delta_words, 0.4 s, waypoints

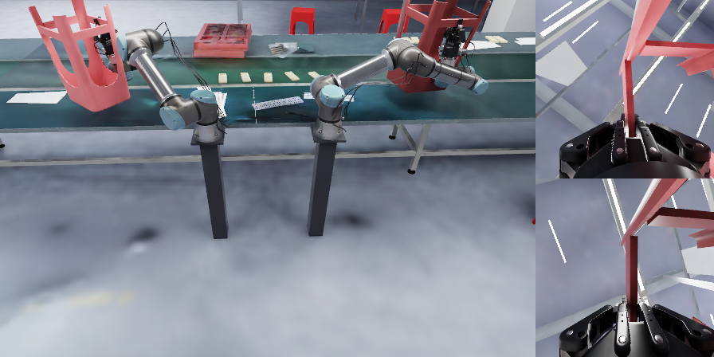R 928 521 1817, -3 -100 8, -33 9 94, 18. L -857 536 1890, -23 -97 3, -60 11 -79, 19. Camera 1745, 0 64 77, 100 0 0

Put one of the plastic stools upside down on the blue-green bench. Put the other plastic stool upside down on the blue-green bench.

R left 4 down 10 away 17 tipnear 3 cw 1 tipright 1 close 18 L right 10 down 1 away 8 tipaway 2 cw 3 tipright 1 close 18
